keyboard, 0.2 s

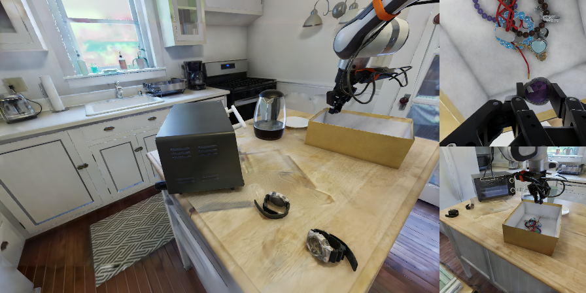R 482 239 737, -1 99 16, -93 5 -36, 34. Camera 382, -3 47 88, 100 6 0

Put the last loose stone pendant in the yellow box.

> d12 f14 w4 x34
